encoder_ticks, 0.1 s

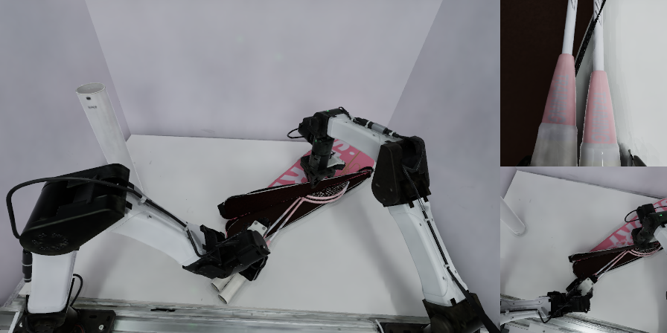R joints 24 145 134 -80 0 89, 438 -197 64, -2 -1 -100, 90 44 -2, 2. L joints -74 116 59 1 -26 -30, 201 -5 18, 56 -36 -74, -57 -82 -3, 58. Camera -174 7 670, 75 1 -66, 3 -100 2
2325,3695,3572,1133,2052,3058,2,1207,3369,2716,2064,1752,1702,58

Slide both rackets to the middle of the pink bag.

2325,3695,3572,1134,2052,3057,0,1208,3365,2718,2071,1754,1702,57
